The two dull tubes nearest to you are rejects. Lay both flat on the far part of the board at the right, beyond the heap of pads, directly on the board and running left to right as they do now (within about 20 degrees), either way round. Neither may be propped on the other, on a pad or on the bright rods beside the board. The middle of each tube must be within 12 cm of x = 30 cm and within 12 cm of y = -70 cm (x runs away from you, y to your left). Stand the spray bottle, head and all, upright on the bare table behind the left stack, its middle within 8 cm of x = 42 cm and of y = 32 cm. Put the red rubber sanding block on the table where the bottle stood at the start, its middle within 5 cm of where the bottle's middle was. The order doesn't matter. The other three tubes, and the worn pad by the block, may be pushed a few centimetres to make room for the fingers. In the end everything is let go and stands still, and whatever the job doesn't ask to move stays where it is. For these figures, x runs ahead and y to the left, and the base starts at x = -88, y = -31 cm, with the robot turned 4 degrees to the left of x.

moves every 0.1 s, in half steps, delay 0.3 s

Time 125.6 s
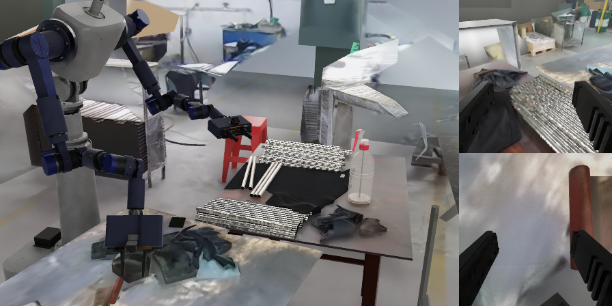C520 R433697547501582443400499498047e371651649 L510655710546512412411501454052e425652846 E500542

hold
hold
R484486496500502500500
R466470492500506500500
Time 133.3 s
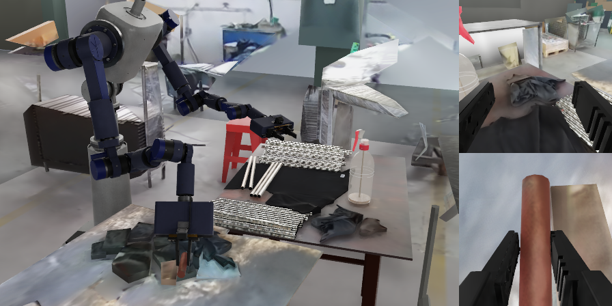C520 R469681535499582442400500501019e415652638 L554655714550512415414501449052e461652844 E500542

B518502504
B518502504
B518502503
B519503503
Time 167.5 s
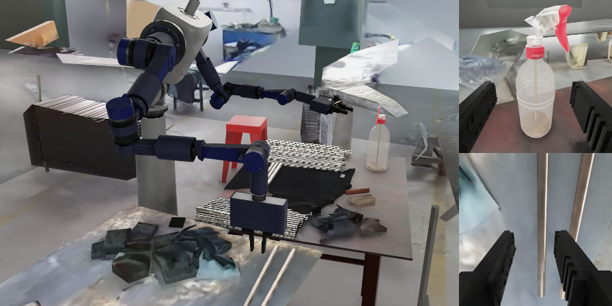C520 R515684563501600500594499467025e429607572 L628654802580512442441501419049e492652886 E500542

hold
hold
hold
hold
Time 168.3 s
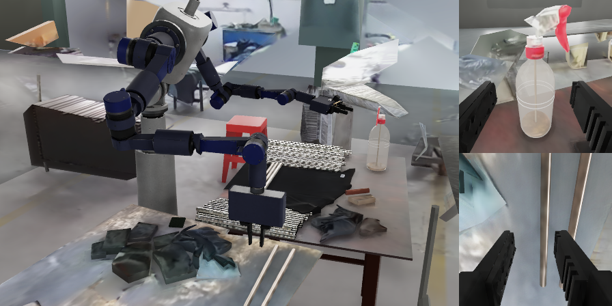C520 R514683564501600501594500467025e428604570 L628654802580512442441501419049e492652886 E500542

hold
hold
hold
hold
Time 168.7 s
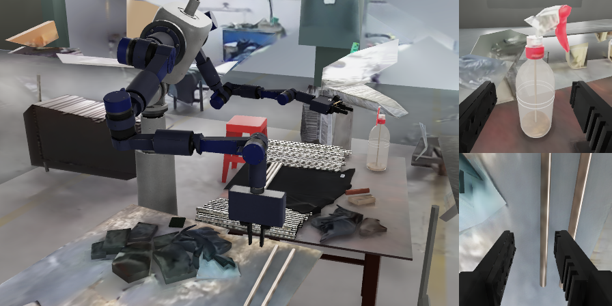C520 R514683564501600501594500467025e428604570 L628654802580512442441501419049e492652886 E500542

done
